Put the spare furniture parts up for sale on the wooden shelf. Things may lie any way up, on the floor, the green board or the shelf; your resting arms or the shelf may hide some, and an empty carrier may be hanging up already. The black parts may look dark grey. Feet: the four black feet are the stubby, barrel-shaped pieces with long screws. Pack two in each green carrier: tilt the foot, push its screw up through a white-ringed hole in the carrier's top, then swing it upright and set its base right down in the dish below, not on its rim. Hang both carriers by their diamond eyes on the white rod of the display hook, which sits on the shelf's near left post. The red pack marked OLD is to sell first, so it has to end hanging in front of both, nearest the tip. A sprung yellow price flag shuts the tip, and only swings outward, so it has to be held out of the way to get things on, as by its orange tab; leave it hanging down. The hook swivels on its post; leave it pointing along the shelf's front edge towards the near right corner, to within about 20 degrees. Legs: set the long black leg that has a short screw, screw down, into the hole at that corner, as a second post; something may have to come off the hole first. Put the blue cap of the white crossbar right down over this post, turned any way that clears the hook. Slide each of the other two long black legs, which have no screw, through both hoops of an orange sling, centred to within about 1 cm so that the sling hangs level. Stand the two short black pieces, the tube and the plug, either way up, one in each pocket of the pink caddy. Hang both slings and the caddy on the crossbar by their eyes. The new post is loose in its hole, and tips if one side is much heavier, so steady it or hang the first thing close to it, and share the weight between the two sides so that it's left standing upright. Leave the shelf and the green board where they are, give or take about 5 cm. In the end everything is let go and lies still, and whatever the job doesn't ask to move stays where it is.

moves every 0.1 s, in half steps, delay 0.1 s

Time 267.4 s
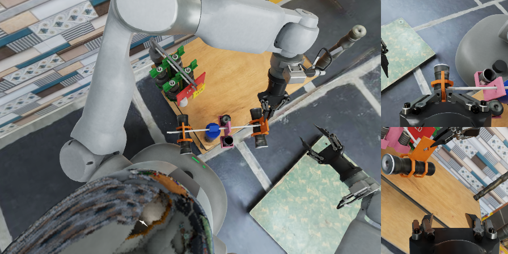C578 R605687288459539583552436556064e588665149 L565675292504587451400500493006e476582327

L486504499e488506510
L486504499e486506512
L488504495
L486508493
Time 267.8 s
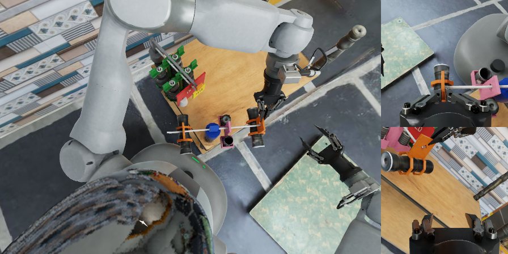C578 R605687288459539583552436556064e588665149 L562676292503587451400500493006e473583328

L486508496
L490504498
L494502500
hold
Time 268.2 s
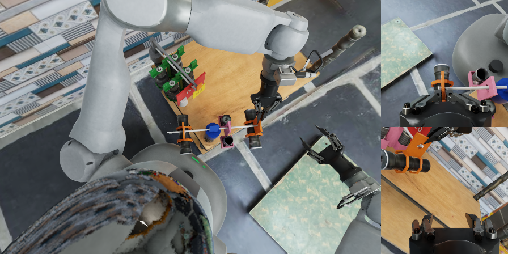C578 R605687288459539583552436556064e588665149 L560677291503587450400500493006e472583329

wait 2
L484504500
L469506500
L473504499
L476504497
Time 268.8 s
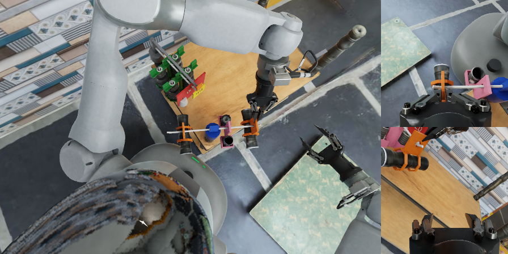C578 R605687288459539583552436556064e588665149 L557677291504587451400500493006e469582330

L478502495
L476502497
L479502497
L482502497
